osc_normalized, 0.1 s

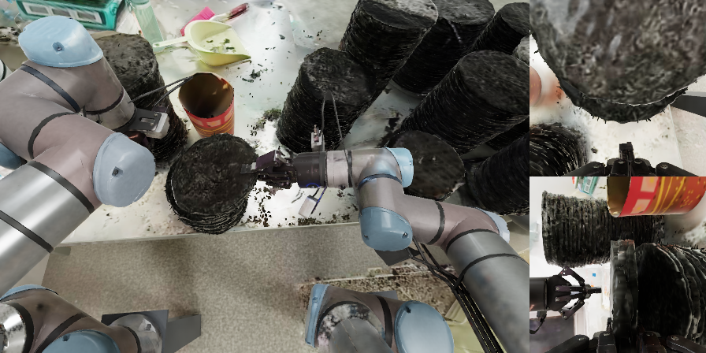R 343 -2 234, 18 93 -32, -7 -32 -95, 21. L 392 227 218, 0 0 -100, -98 21 0, 0. Camera 82 2 749, 43 -7 -90, -8 -100 4

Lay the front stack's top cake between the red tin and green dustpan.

[0.000, 0.000, 0.000, -0.001, -0.007, -0.003, 1.00, 0.000, 0.000, 0.000, 0.000, 0.000, 0.000, 1.00]
